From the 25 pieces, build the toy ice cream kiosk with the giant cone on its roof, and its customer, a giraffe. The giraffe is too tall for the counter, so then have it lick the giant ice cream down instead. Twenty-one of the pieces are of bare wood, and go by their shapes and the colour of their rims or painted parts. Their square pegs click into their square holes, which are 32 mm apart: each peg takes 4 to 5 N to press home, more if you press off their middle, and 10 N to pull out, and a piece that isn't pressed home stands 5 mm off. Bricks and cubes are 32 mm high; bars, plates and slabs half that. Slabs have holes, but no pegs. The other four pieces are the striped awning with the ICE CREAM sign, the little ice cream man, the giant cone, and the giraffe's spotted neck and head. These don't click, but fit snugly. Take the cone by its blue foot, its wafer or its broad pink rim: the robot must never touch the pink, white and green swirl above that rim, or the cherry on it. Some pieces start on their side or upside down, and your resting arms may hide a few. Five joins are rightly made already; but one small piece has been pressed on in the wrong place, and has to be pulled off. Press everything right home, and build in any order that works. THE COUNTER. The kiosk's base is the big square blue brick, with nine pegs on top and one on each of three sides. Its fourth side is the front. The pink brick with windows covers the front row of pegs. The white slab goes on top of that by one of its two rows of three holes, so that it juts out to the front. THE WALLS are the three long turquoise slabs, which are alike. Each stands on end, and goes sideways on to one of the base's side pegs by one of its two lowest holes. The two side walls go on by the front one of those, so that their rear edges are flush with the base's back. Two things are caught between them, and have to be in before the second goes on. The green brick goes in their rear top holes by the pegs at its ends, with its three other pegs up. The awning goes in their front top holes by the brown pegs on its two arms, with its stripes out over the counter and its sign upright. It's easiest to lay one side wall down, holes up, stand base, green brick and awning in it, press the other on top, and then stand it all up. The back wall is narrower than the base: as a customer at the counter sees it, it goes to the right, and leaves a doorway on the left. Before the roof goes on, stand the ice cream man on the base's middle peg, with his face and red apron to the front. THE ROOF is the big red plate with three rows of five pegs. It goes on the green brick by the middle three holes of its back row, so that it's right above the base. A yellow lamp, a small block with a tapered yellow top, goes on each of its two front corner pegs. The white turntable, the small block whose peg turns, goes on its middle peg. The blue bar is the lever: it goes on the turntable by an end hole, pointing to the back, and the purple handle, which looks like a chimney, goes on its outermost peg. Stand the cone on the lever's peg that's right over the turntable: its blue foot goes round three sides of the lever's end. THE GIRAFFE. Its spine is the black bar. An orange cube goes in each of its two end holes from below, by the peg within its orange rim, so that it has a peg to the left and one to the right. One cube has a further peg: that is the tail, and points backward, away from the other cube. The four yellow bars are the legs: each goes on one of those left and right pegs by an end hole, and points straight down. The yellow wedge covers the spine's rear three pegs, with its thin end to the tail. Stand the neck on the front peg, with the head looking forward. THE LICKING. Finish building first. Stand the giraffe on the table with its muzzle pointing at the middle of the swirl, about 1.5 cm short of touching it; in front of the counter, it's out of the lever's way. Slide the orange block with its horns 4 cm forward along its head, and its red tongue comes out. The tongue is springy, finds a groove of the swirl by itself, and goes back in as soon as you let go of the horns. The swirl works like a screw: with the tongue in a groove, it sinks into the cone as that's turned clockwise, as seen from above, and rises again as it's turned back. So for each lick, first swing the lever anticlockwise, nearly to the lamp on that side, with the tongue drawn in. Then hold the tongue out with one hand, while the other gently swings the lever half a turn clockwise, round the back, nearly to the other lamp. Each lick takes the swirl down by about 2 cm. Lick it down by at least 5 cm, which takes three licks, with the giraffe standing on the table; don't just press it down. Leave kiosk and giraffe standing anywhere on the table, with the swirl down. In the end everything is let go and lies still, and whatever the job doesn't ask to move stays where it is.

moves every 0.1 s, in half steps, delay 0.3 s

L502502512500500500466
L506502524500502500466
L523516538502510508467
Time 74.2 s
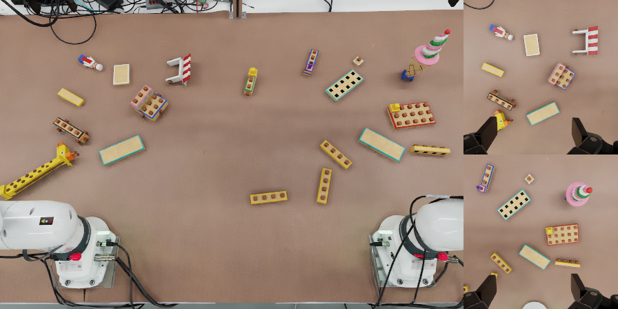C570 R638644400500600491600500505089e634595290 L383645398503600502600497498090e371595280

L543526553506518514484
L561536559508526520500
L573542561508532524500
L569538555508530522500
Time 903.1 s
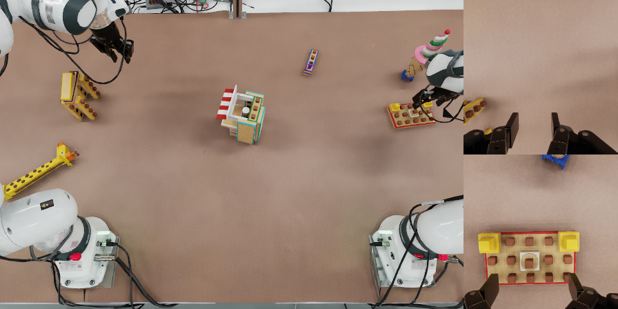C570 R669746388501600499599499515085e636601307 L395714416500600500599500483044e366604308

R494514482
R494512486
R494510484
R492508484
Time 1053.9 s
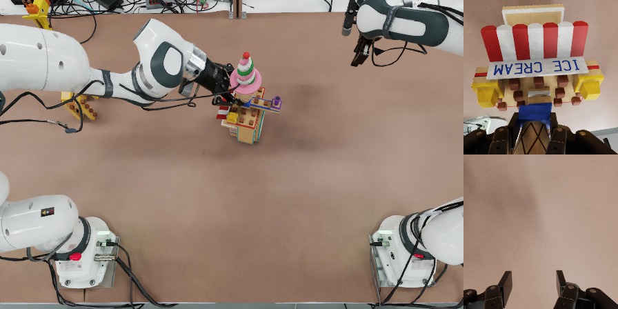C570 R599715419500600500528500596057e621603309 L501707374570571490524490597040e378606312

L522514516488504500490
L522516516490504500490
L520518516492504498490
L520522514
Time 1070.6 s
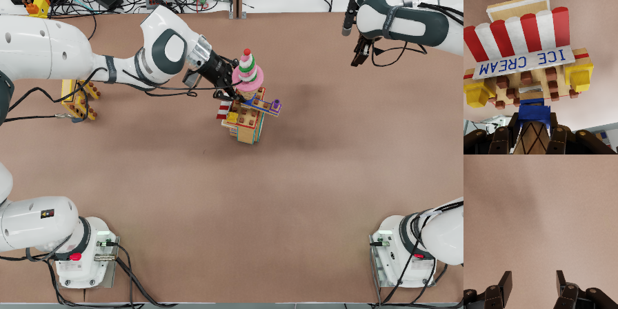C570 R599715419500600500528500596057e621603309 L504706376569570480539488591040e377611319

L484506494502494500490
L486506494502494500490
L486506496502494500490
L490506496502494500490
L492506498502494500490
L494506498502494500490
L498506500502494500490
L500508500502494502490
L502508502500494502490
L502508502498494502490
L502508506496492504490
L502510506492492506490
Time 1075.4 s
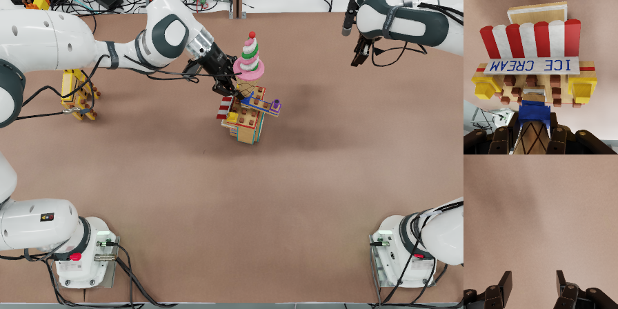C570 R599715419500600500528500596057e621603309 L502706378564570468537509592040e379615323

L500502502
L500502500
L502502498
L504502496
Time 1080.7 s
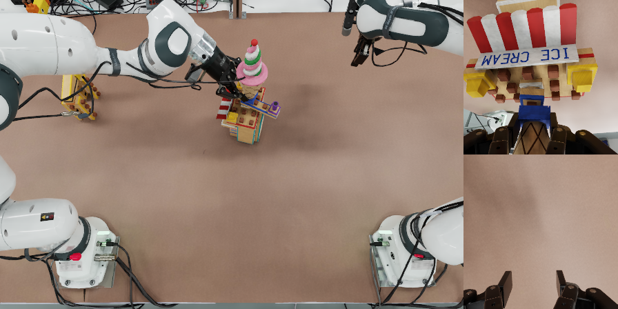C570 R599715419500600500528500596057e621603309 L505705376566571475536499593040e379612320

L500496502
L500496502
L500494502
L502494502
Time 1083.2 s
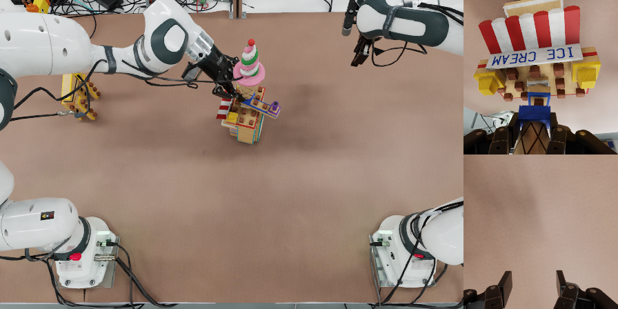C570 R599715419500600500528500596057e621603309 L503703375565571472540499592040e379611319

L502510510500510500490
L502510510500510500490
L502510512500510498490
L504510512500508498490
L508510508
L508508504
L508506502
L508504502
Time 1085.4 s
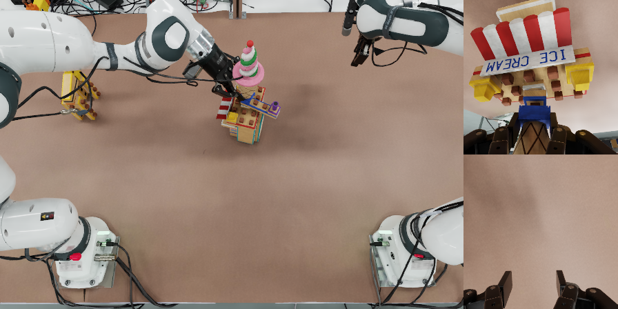C570 R599715419500600500528500596057e621603309 L503705377564571471546495589040e378613321

L484506488508494496490
L486506490504494498490
L486504490504492500490
L486504492502492500490
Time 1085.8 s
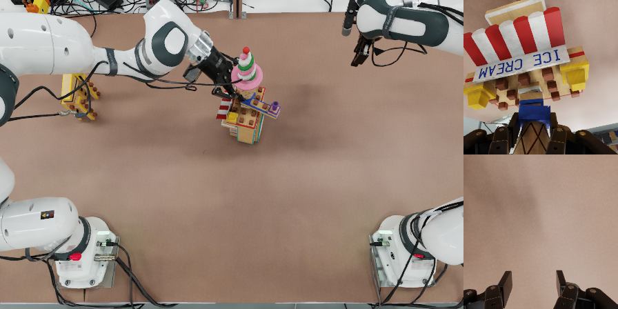C570 R599715419500600500528500596057e621603309 L503706377567570474546488588040e378613321

L486506492502492500490
L486506492502492500490
L488508494502494500490
L490508494504494500490
L492508494504494500490
L494508496504494500490
L498508496502494500490
L500508498502494500490
L502508498502494500490
L504508498502494502490
L506508500498494502490
L506510500496494504490
L506510502492492506490
L506512502488492508490
L504514502488494508490
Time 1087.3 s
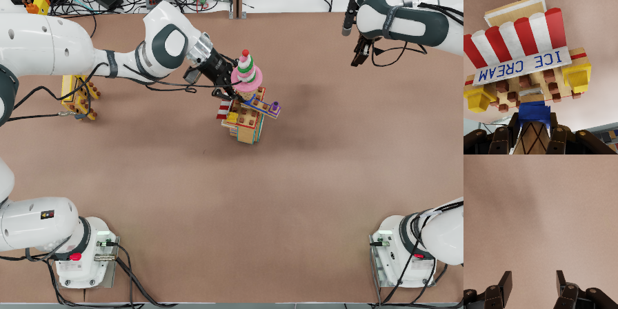C570 R599715419500600500528500596057e621603309 L504707376567570474546488588040e378613321

L506514502486496508490
L504516502488496508490
L504516502488496506490
L502518502492494504490
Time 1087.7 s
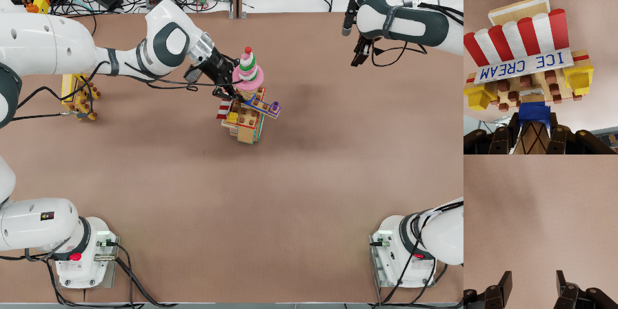C570 R599715419500600500528500596057e621603309 L504707376565570472546493589040e379613322

L500520500494494504490
L498524500496494504490
L498526500496496504490
L496528498498496504490
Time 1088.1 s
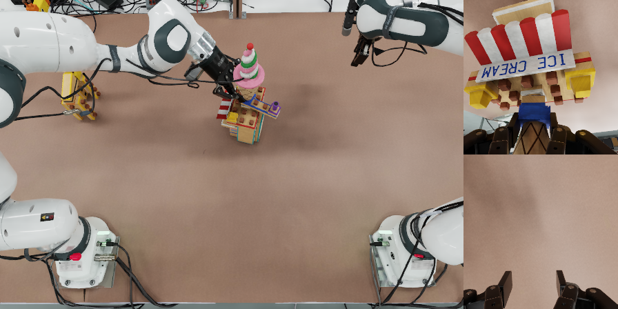C570 R599715419500600500528500596057e621603309 L504707377564570469546497589040e379614323

L494530498498496504490
L494530498498496504490
L494530498498496504490
L494530498498496504490
L494530498498496504490
L494530498498496504490
L494530498498496504490
L494530498498496504490
L494530498498496504490
L496518498498496504490
L496506498498496504490
L496500498498496504490
L496492498498496504490
L496488498498496504490
L496482498498496504490
L494484502492494506490
L492486504486494510490
L492490506482494512490
L496496510482496512490
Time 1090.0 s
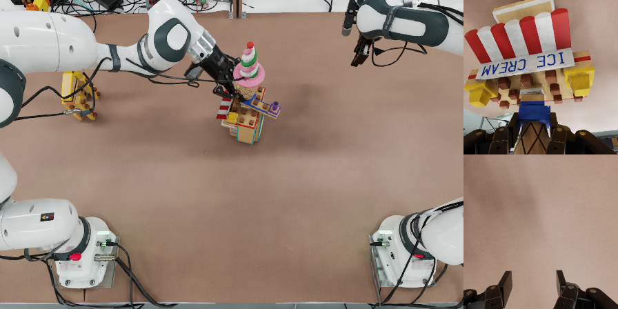C570 R599715419500600500528500596057e621603309 L504706377564570469546498589040e379615323

L502502510484496510490
L506506506486496506490
L508508504490496504490
L506508502494496504490
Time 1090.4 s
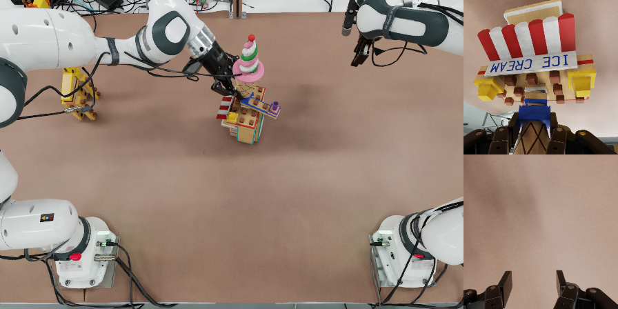C570 R599715419500600500528500596057e621603309 L502705378561571464545506589040e380616324

L506508500496496504490
L504504500496496502490
L504502500496496502490
L504502500496496502490
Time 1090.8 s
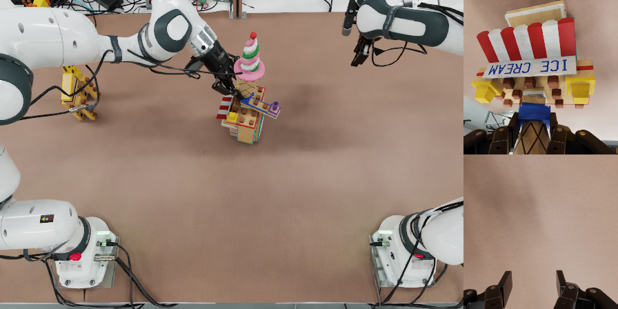C570 R599715419500600500528500596057e621603309 L502707378560570462545509589040e380618326

L504502500498496502490
L504500498
L506500496
L506500492
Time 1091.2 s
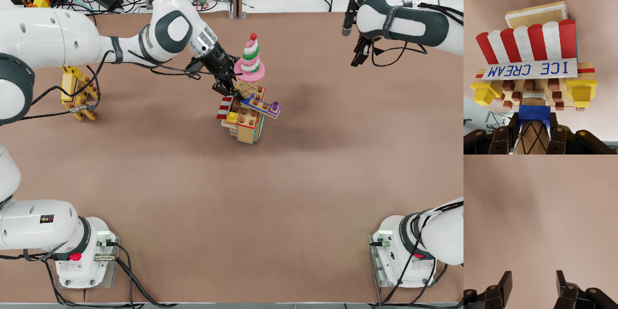C570 R599715419500600500528500596057e621603309 L502708378560570461545510589040e381618327

L508500490
L508500488
L506500488498494502490
L504500490500494502490
L504502490502494500490
L502502488506494498490
L502504488508494498490
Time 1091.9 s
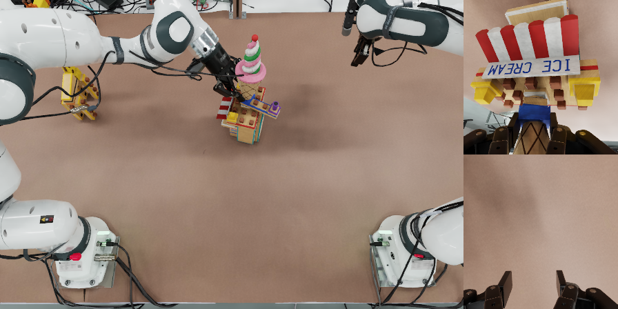C570 R599715419500600500528500596057e621603309 L503708377560570461546510588040e381618327

L500504486512494496490
L498504486514494494490
L494508488516494494490
L490510488514494494490
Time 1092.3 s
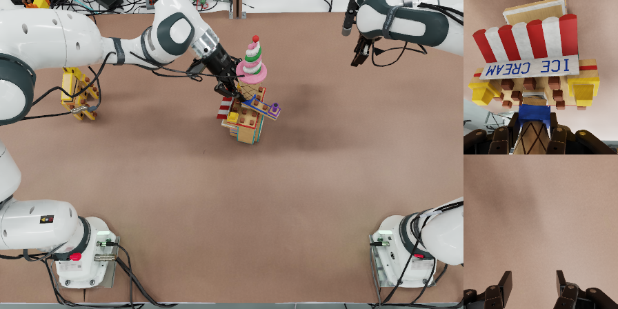C570 R599715419500600500528500596057e621603309 L504708377561570462546508589040e381618326

L488512490512494496490
L486516492508494498490
L488518494506494498490
L490520494506492498490
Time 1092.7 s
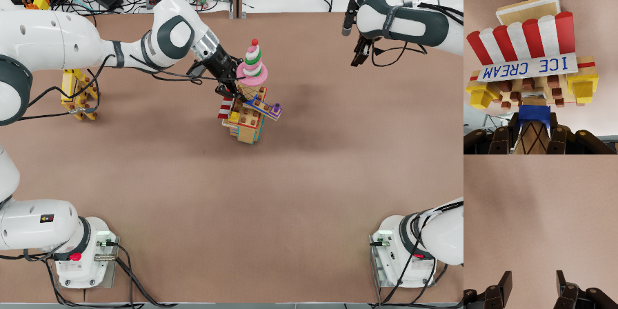C570 R599715419500600500528500596057e621603309 L505708377563570466546502589040e380617326

L490522496506492498490
L490524498506492500490
L490526498506492500490
L490526498506492500490
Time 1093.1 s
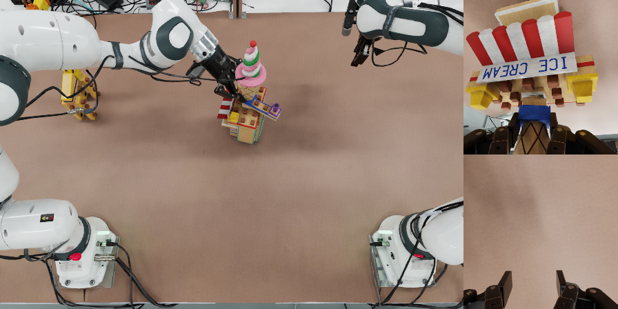C570 R599715419500600500528500596057e621603309 L504708377563570466547501588040e380616325

L490526498506492500490
L490526498506492500490
L490526498506492500490
L490526498506492500490
L490526498506492500490
L490526498506492500490
L490526498506492500490
L490532498508492500490
L490538498510492502490
L490544498510492502490
L490550498510492502490
L490550498510492502490
L490550498510492502490
L488550498510492502490
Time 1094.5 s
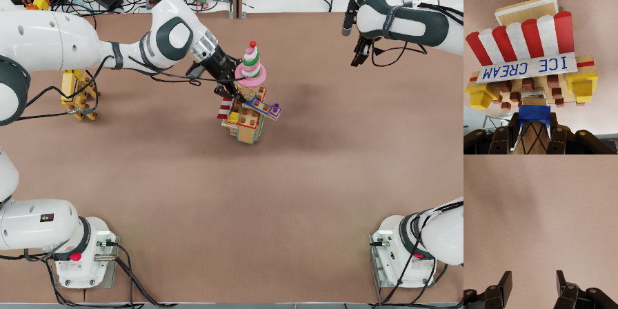C570 R599715419500600500528500596057e621603309 L504708377563570466547501588040e380616325

L488550498510492502490
L488550498510492502490
L488550498508492502490
L488550498508492502490
L488550498508492502490
L488550498508492502490
L488556498510492500490
L488562498512492500490
L488568498514492500490
L486570498512492500490
L484572498510492498490
L482572498506492496490
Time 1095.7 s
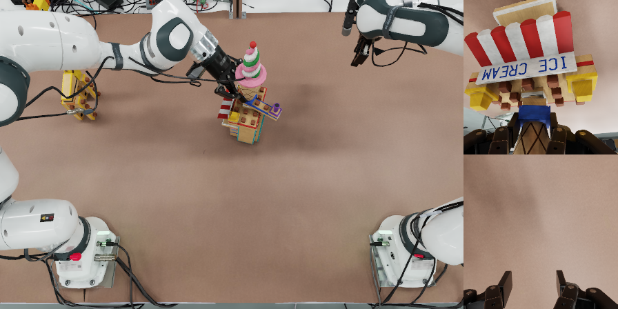C570 R599715419500600500528500596057e621603309 L505707377564570467547499588040e380616325

L482572498502492500490
L484572500498492504490
L488570500498494508490
L490570500498494512490
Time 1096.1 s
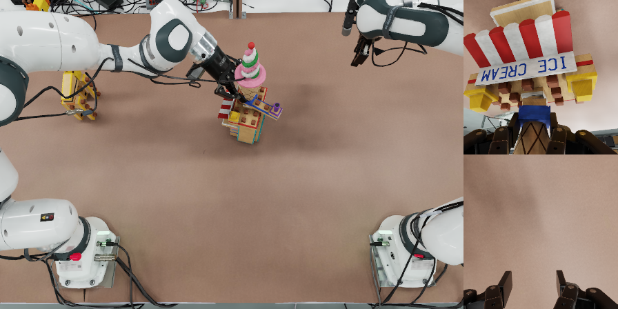C570 R599715419500600500528500596057e621603309 L505708377565569468546498589040e379616325

L492568500502492514490
L496568498508494516490
L496566498514494512490
L494568498516494510490
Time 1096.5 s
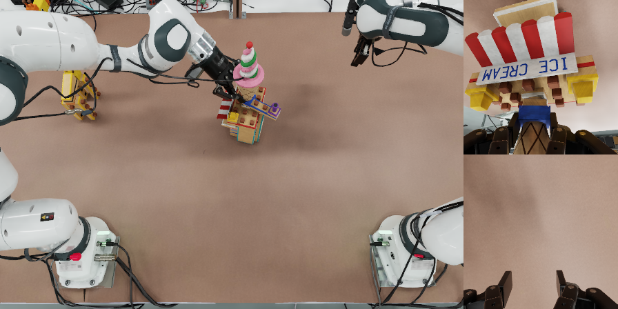C570 R599715419500600500528500596057e621603309 L504708377564569467546500589040e379616325

L490568498516494504490
L486570498514494500490
L484570498510494500490
L482570498504492500490
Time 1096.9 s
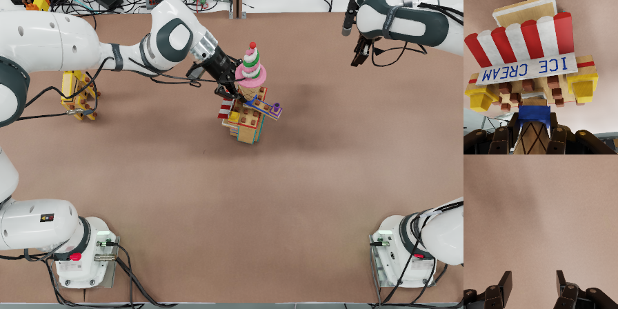C570 R599715419500600500528500596057e621603309 L505708377564570468546499589040e380616325

L482570498502492504490
L484570498504492506490
L486570498504492506490
L486570498504492506490
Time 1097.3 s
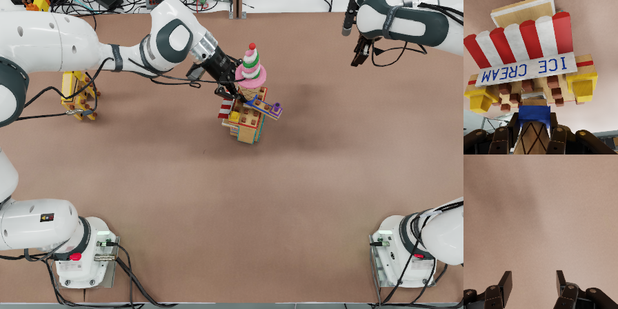C570 R599715419500600500528500596057e621603309 L505708377564570468547498588040e380616324

L486570498504492506490
L486570498504492506490
L486570498504492506490
L486570498504492506490
L486570498504492506490
L486570498504492506490
L486576498506492508490
L486582498508492508490
L486588498510492510490
L486588498510492510490
L486590498506492506490
L486590500502492502490
L486590500496492504490
L486590500490492508490
L488588500492494514490
L492586500492494520490
L500584498502494522490
L498584498510494522490
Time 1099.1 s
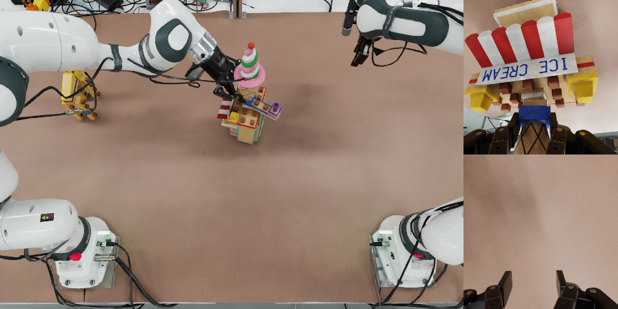C570 R599715419500600500528500596057e621603309 L503708377563570467546500589040e380616324

L496584498516494516490
L488586498520494510490
L482588498518494502490
L478590498516494496490
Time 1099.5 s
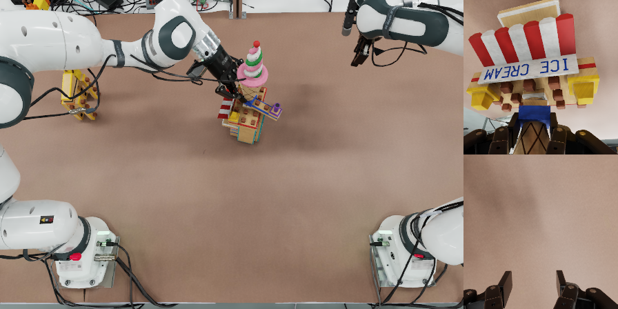C570 R599715419500600500528500596057e621603309 L505708376560573467547502588040e382616324

L476590498508494496490
L476578498498494496490
L500500500500500500490
L500500500
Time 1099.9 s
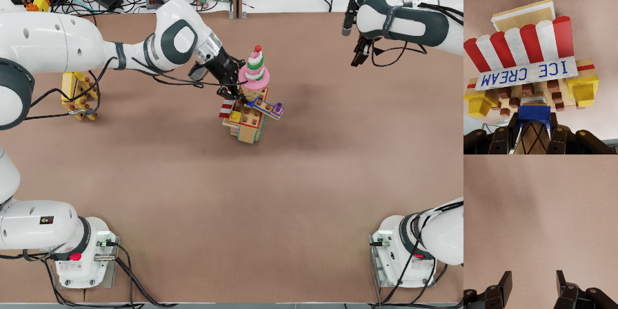C570 R599715419500600500528500596057e621603309 L505710376560574470547498588040e382616324

hold
hold
hold
L500500502500498498490
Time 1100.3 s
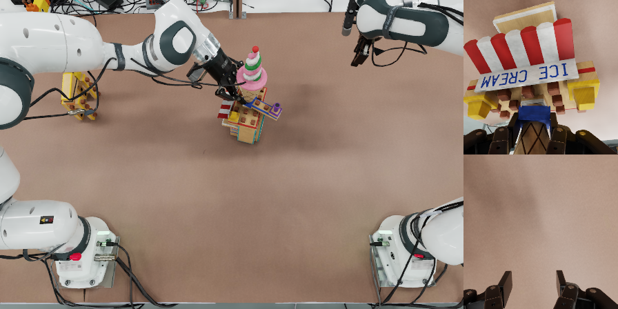C570 R599715419500600500528500596057e621603309 L505710377560573469547498588040e382616324

L496502502500498496490
L496502502500498496518
L496502502500498496518
L496502502498498496518
L496502502498498496512
L496500502
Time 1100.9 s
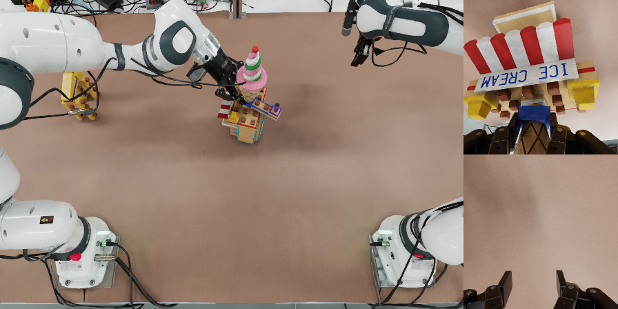C570 R599715419500600500528500596057e621603309 L505710377560573469548498588045e382616324

hold
hold
hold
hold
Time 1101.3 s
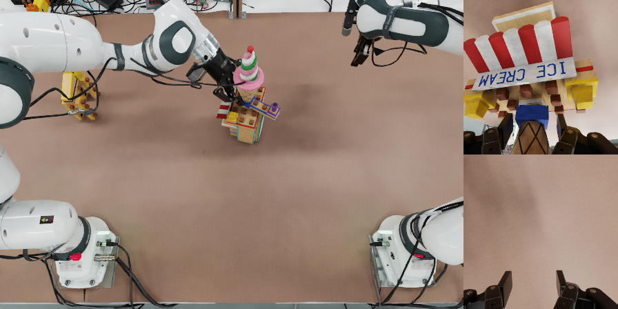C570 R599715419500600500528500596057e621603309 L504711377561573469548498588057e382616324

hold
hold
L498496496
L496496498
L490490500
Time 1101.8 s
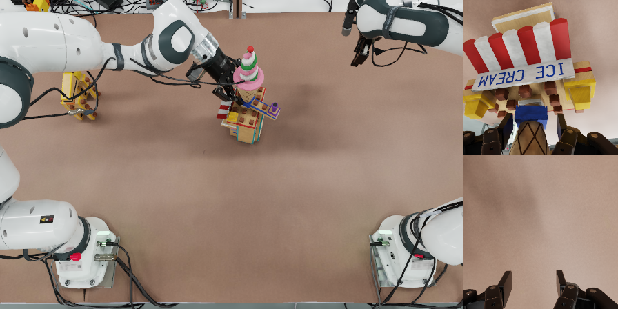C570 R599715419500600500528500596057e621603309 L504710378562572469547498588057e381616324

L484486502
L476476506
L466466507
L450448513
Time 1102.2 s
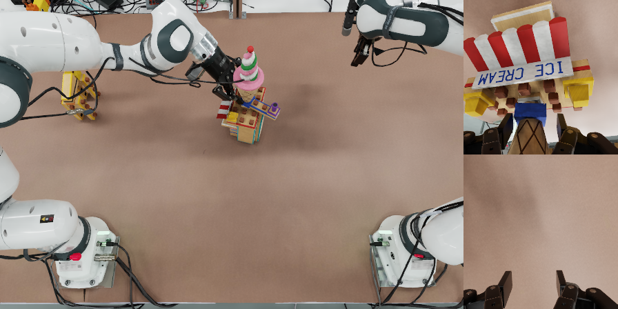C570 R599715419500600500528500596057e621603309 L504709378563572469546498589057e380616324

L438430519
L422426519502502506500
L412430517502502506500
L424448507502502506500
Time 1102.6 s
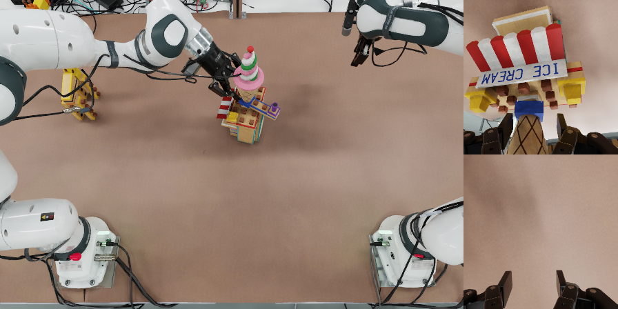C570 R599715419500600500528500596057e621603309 L499705381564570469546498589057e377614323

L420460503506504508500
L414468497508506510500
L404470494508508512500
L418476491508506512500
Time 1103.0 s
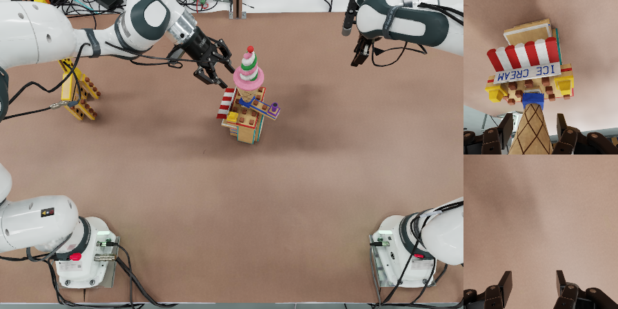C570 R599715419500600500528500596057e621603309 L489697386564570469547497588057e374611319

L410480489512508514500
L406484486516510516500
L394486484518514518500
L408490485514510518500
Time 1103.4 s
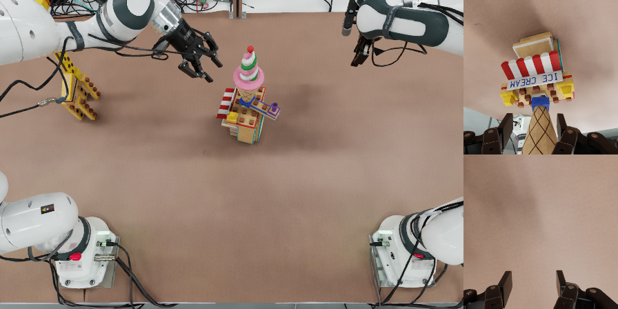C570 R599715419500600500528500596057e621603309 L478693388561573469550495586057e371608315

L402494482518512520500
L396498482522516524500
L384500482524518526500
L402500484520514524500
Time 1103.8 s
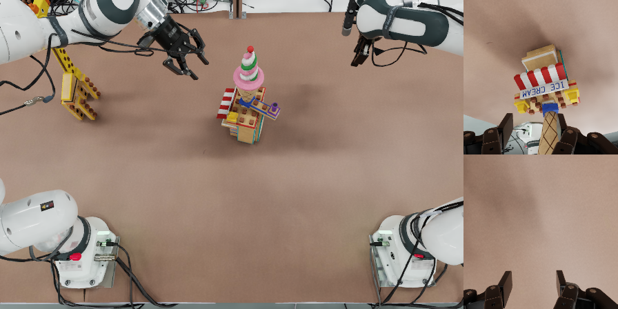C570 R599715419500600500528500596057e621603309 L467691388558576470555490583057e371604309

L394500486522514526500
L388502486526518528500
L382504484526520530500
L374502484527520532500
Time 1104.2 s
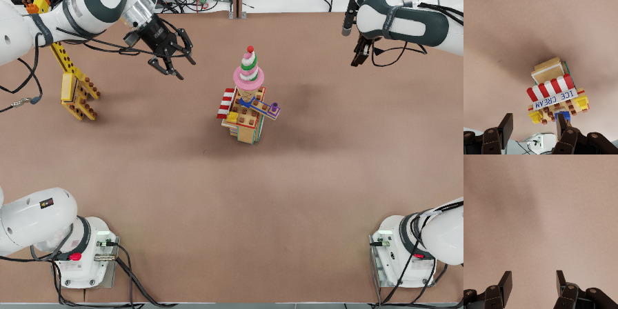C570 R599715419500600500528500596057e621603309 L457691388552581473562486577057e371601302

L370500482529522532500
L380498482528520530500
L376498480530520530500
L372498480531520533500
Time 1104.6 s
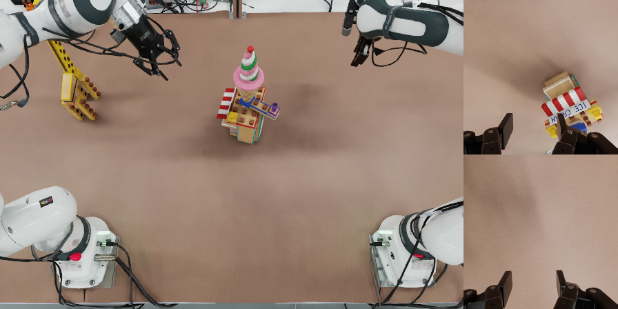C570 R599715419500600500528500596057e621603309 L444693388543588478572482567057e374598295

L384496482530518530500
L380496484532518531500
L378496486534520531500
L386494488530516528500
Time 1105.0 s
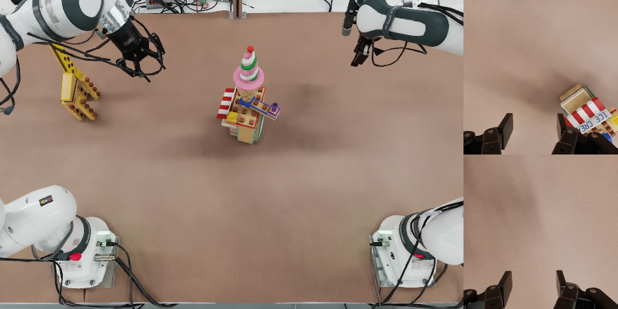C570 R599715419500600500528500596057e621603309 L431694386534593485580480556057e378596286

L382494486532516531500
L380492486534518531500
L388490486532518529500
L386488482532518529500
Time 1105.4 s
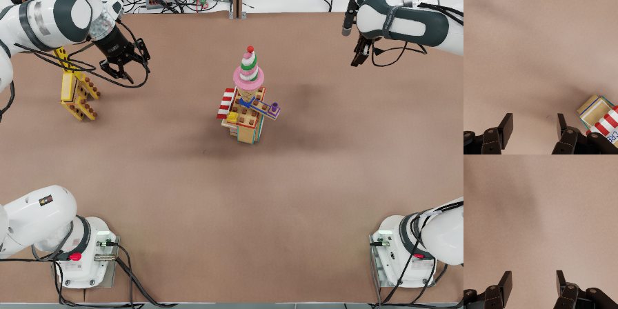C570 R599715419500600500528500596057e621603309 L418695386525597494587481545057e383596276

L382488482532520529500
L390486480530518526500
L388488478530518526500
L388486478530518524500
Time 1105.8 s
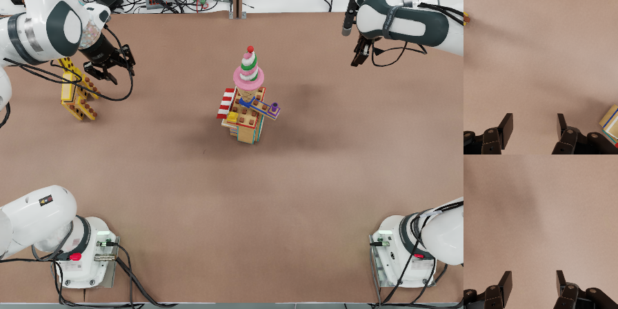C570 R599715419500600500528500596057e621603309 L405697386516599505593483533057e386596268

L388486478530518524500
L388488476530518524500
L388490476528518522500
L390490476528518522500
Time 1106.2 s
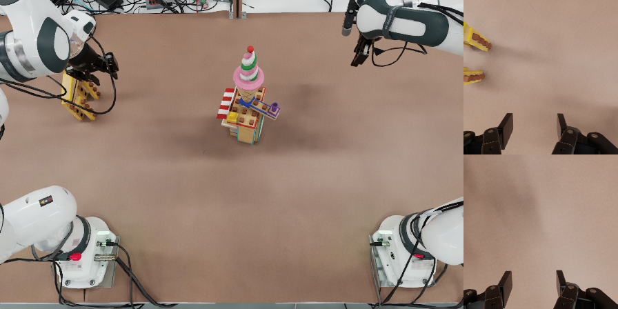C570 R599715419500600500528500596057e621603309 L390699385509598516597488521057e389597261

L416486479522514518500
L420488481520512516500
L418490483518512514500
L408494487520512514500
